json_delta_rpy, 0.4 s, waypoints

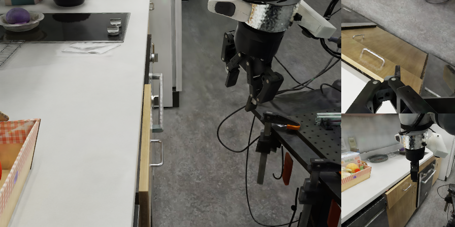R 441 103 340, 1 -29 -96, -17 94 -29, 64. Camera 774 715 713, -26 -81 -52, -95 31 0

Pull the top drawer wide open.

{"arm": {"position": {"x": 14.4, "y": -43.5, "z": -45.3}, "rotation": {"roll": -6.7, "pitch": 2.5, "yaw": 12.7}, "grip": 0.65}}
